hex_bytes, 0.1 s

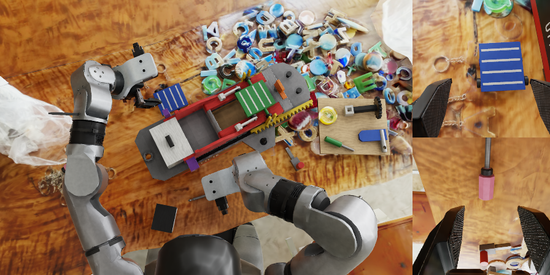R 85 782 86, 6 100 2, -30 0 95, 47. L -117 770 295, 56 80 22, 35 1 -94, 70. Camera 846, 0 97 23, 100 0 0

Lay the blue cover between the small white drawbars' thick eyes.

8027FD80480080080069F7F08048148027F7803262
